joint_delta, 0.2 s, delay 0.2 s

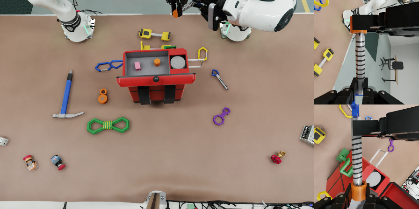R joints 30 12 49 -87 -31 106 -50, 268 93 463, 37 15 -92, 65 67 37, 27. L joints -40 -24 14 -138 -56 87 37, 203 176 448, -64 -67 -38, -37 -16 91, 16. Camera 863 31 1039, -33 -2 -94, -1 100 -2

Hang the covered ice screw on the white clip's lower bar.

R501494500495499501502473 L500499500500500500500484
